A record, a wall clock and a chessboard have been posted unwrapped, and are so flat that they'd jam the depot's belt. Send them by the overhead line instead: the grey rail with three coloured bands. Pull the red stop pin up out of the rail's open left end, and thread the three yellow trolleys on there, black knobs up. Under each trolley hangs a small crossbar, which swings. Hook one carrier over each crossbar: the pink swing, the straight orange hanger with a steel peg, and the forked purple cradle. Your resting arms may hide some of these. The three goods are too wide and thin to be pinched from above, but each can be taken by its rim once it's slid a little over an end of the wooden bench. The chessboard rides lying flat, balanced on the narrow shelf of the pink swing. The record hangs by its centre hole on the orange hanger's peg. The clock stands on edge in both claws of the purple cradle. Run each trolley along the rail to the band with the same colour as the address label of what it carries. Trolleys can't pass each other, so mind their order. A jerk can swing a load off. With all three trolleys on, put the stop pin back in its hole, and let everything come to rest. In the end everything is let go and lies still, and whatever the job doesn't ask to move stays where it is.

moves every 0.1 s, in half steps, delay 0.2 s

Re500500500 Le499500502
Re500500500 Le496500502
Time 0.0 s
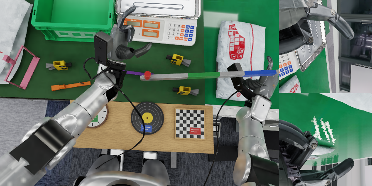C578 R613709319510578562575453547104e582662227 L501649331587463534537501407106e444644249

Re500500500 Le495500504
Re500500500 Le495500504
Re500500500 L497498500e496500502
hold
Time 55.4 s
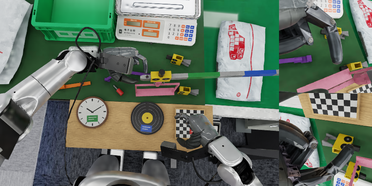C578 R535695260476597498496501600060e596666182 L502670300565549442433501426030e418637262

R498536489486508485500
R497520493491504491500
R498514496495504494500e469510492
R501518496493504493500e464512489
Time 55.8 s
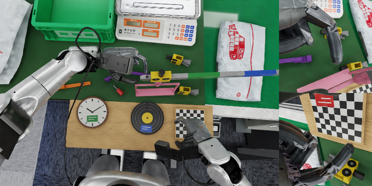C578 R535704257489599489503512599059e590668182 L502671300565549442433501426030e418637262

R496518492492504494500
R496514495493504495500
R499514494496504495500
R499512494496502495500
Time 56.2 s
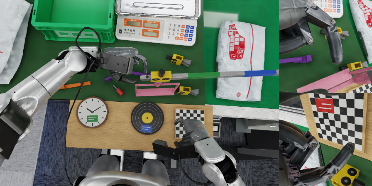C578 R535707256494599485507516599059e585670181 L502671300565549442433501426030e418637262

R499512494495502497500e473506490
R500512497495502497500e468506490
R496510495
R498504496
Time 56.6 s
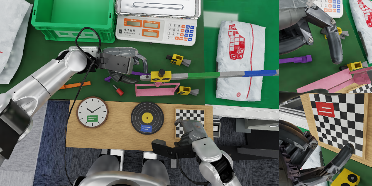C578 R536710256498598482509518598059e581671180 L502671300565549442433501426030e418637262

hold
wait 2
R497516508498502499500
R494530515
R493530520
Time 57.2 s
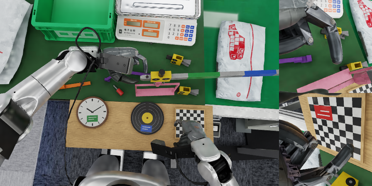C578 R535711255498598481510519598059e579671180 L502671300565549442432501426030e418637262

R496524517
R495520514
R497510508
R498508503
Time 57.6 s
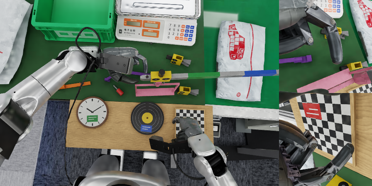C578 R534717258498598480511520597059e578672183 L502671300565549442432501426030e418637262

R499510502e492502497
R499514502
R497514500
R498514499
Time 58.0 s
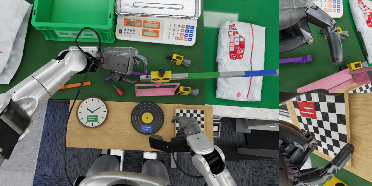C578 R534719259498598481510519598059e577672183 L502671300565549442432501426030e418637262

R498512499
R499506502
hold
hold
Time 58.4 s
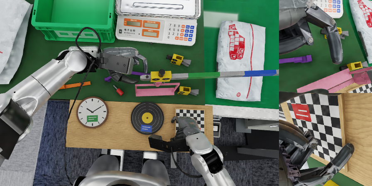C578 R534721259498598480511520597059e577672183 L502671300565549442432501426030e418637262

hold
R498502499
R498504499
R500504500
R500504500
R500504500
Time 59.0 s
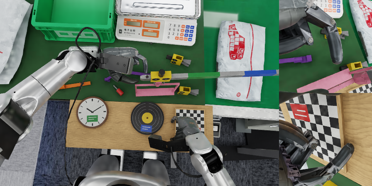C578 R534722259498598480510520597059e577672183 L502671300565549442432501426030e418637262

R499504502
R499504502
R499504502
R500504500
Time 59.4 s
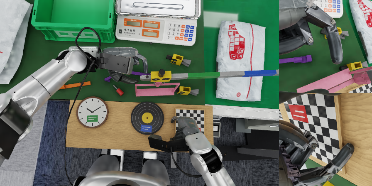C578 R534723259498598480510520597059e577672184 L502671300565549442432501426030e418637262

R500500500
hold
hold
hold
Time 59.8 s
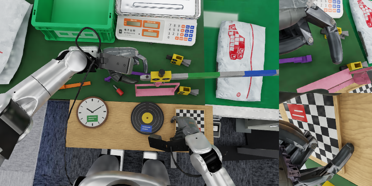C578 R534723260498598481510519598058e577672184 L502671300565549442432501426030e418637262

R508500499
R516500499
R516500499
R516500499
R518500498
R516502499
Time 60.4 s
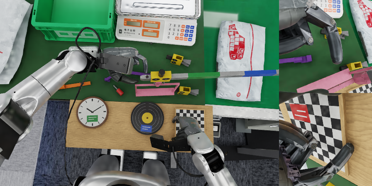C578 R536723260498598480510520598058e578672184 L502671300565549442432501426030e418637262

R517502497
R521500498
R518500498
R516502499
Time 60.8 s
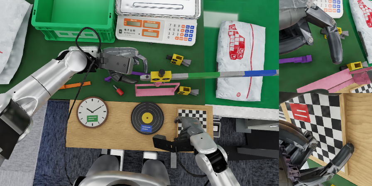C578 R538723259498598480510520598058e580672183 L502671300565549442432501426030e418637262

R518500498
R518500498
R518502498
R518502498
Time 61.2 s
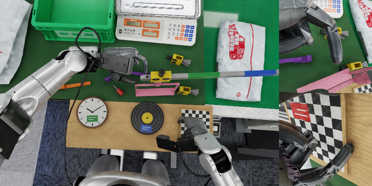C578 R541723259498598480510520598058e582671183 L502671300565549442432501426030e418637262

R516500499
R517500497
R521500498
R517502500
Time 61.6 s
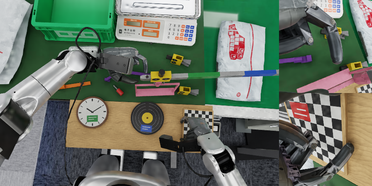C578 R544723259498598480510520598058e584670182 L502671300565549442432501426030e418637262

R516502499
R518500498
R517502497
R518500498
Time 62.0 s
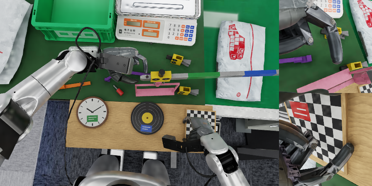C578 R546723259498598480510520598058e586670182 L502671300565549442432501426030e418637262

R521500498
R518500498
R514502498
R514500498
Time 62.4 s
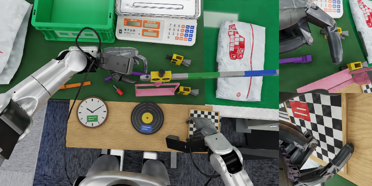C578 R550723259498598480510520598058e588669181 L502671300565549442432501426030e418637262

R516500499
R517500500
R517500500
R518502498
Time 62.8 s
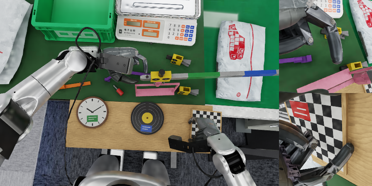C578 R552723259498598480510520598058e589668181 L502671300565549442432501426030e418637262

R512502497
R507502497
R504502498
R506502499
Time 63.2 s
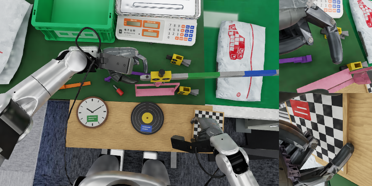C578 R554723259498598481510519598058e591668181 L502671300565549442432501426030e418637262

R506502499
R504502498
R501500498
hold
hold
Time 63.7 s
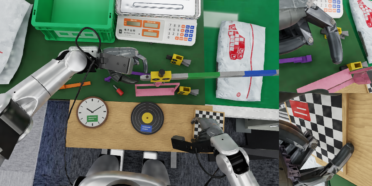C578 R554723258498598481510520598058e591668180 L502671300565549442432501426030e418637262

R500468500
R499436502
R507444505499510509500
R517468504494520515500
R520488502489524522500
R518494503489526526500
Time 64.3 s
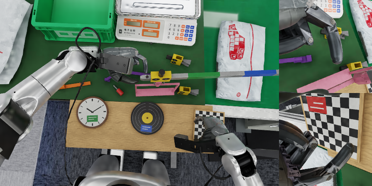C578 R556714259494597479514522596058e590668179 L502671300565549442432501426030e418637262

R520500500487528525500
R520500500487528525500
R520500500487526525495
R519500501487526525495
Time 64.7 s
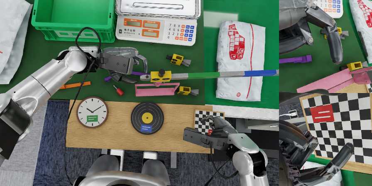C578 R561713259472592474527534590058e586669177 L502671300565549442432501426030e418637262

R519500501486526527500
R519498501486526527500e487504505
R520496502487528525500e491504506
R524498500485526524500
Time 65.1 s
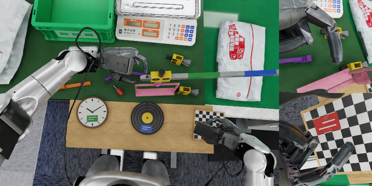C578 R565713259451582472535549580054e581670177 L502671300565549442432501426030e418637262

R523498499486526527494
R522496503486526527494
R520496502487526525495
R519496504487528525500e492504511
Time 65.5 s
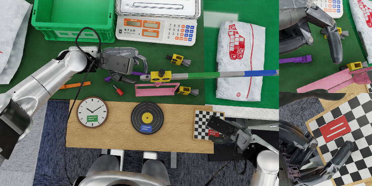C578 R570712258432569474539564566049e577671179 L502671300565549442432501426031e418637262

R520496502484528526500e463508530
R528506498492524521500
R506500509500516517500
R499500504501504506500
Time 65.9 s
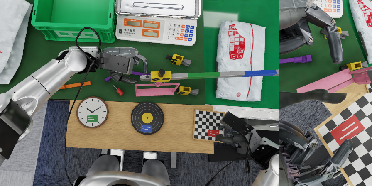C578 R576712257417554483539576552046e573673183 L502671300565549442432501426031e418637262

R496498502
R496498502
R496498502
R496498502
hold
R507502500500508510495
R507502500500508510495
R504504501
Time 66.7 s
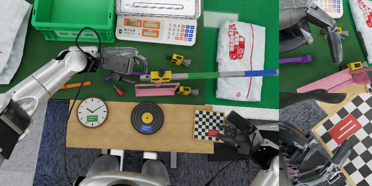C578 R577712258413548488537578550044e570673185 L502671300565549442432501426031e418637262

hold
hold
hold
hold
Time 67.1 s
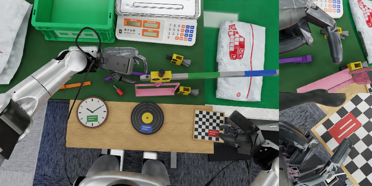C578 R577712258412546490535579549040e571673185 L502671300565549442432501426031e418637262

R531502498500506510495
R560506496502510518495
R568508494501510516500
R551496504493512517500e572484492
R542488513488514521500e611462469
R532500500487506511500
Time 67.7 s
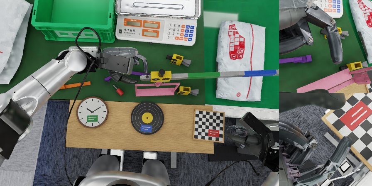C578 R586713258406534496528583548036e580672185 L502671300565549442432501426031e418637262

R527504490481506506500
R513494502477514515500
R515502493471512513500e599436485
R514504490472512512500
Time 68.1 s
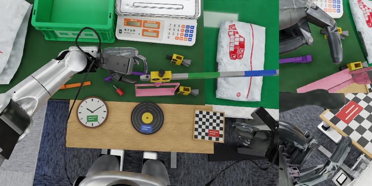C578 R590710261402521503520590538036e596665181 L502671300565549442432501426031e418637262

R513506489473512513500
R508508489475514514500
R508512489476516513500
R505512486479516512500
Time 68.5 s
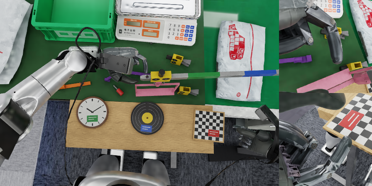C578 R592711260401510511512598518036e611655180 L502671300565549442432501426031e418637262

R503508490487510508500
R500508490491508506500
R496510492494512505500e514484500
R494512491494512505500e517482500
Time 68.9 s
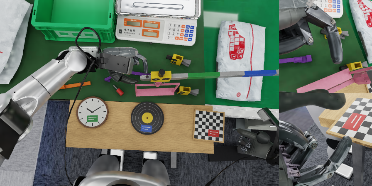C578 R592713259402503521505600505036e615651180 L502671300565549442432501426031e418637262

R498512489492510504500
R499506494495508504500
R498502496
Re507494505
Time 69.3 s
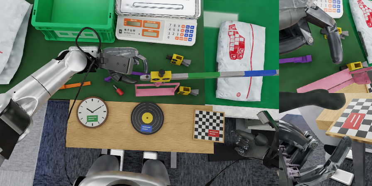C578 R592715257404501529501600501036e616650180 L502671300565549442432501426031e418637262

Re507494505
hold
hold
hold
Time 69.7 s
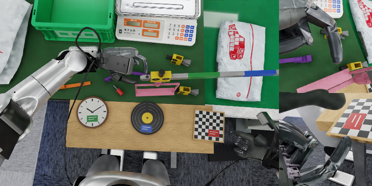C578 R591715257405500530500600500036e617649180 L502671300565549442432501426031e418637262

hold
R490526483
R483544473500498500500
R479550468
R487528483500498503500
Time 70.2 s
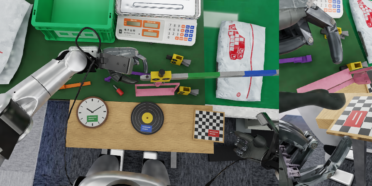C578 R591718255404501529501600501036e616650180 L502671300565549442432501426031e418637262

R484520491502498501495
R482520494501500498495e497504508
R480520490e497504508
R489514495
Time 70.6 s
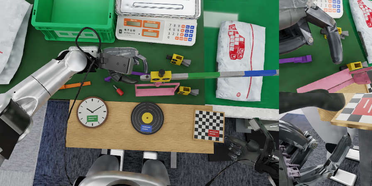C578 R587724252404500528501600501032e613653180 L502671300565549442432501426031e418637262

R490508500
R485504504
R484500506
R485498504
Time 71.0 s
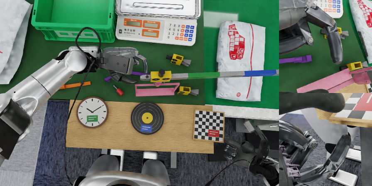C578 R585727251404501528501600500031e612654180 L502671300565549442432501426031e418637262

R485500504
R483502503
R487500501
R494500501
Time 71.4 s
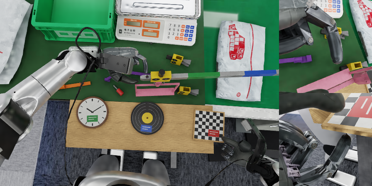C578 R582727252404501528501600500031e612654180 L502671300565549442432501426031e418637262

hold
hold
hold
R498500499499498502471
R498500499499498502471
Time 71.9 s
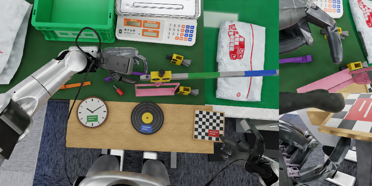C578 R581727252404501528501600501031e611655180 L502671300565549442432501426031e418637262

hold
hold
hold
hold
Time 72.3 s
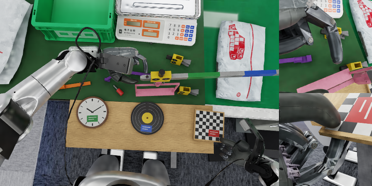C578 R581727252404500528500600500003e612654180 L502671300565549442432501426031e418637262

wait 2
R500482500
R500464500
R503456500
R503456495
R503474495
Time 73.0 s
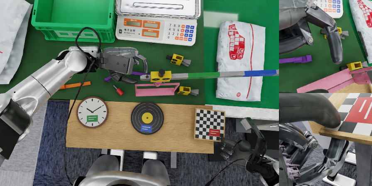C578 R580722252404500528500600500003e613652179 L502671300565549442432501426031e418637262

R502492497
hold
hold
hold
